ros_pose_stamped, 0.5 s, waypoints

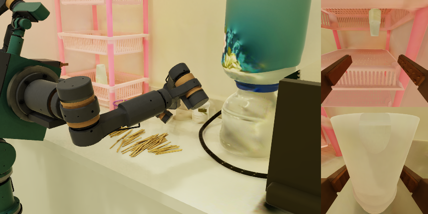R 723 -136 72, 90 38 -21, 39 -92 0, 59. L 482 403 236, 100 -1 -9, 1 100 0, 68. Camera -438 -1005 507, 74 59 -31, 62 -78 0
right_pose: {position: {x: 0.7229, y: -0.1356, z: 0.0721}, orientation: {x: -0.761, y: -0.155, z: -0.617, w: 0.126}}
right_gripper: {position: 0.0592}
left_pose: {position: {x: 0.4817, y: 0.4026, z: 0.2355}, orientation: {x: 0.002, y: 0.737, z: -0.003, w: 0.676}}
left_gripper: {position: 0.0684}

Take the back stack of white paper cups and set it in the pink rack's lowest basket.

right_pose: {position: {x: 0.6669, y: -0.1226, z: 0.1414}, orientation: {x: -0.751, y: -0.200, z: -0.609, w: 0.157}}
right_gripper: {position: 0.0565}
left_pose: {position: {x: 0.4537, y: 0.3088, z: 0.2460}, orientation: {x: 0.137, y: 0.724, z: -0.129, w: 0.663}}
left_gripper: {position: 0.0672}
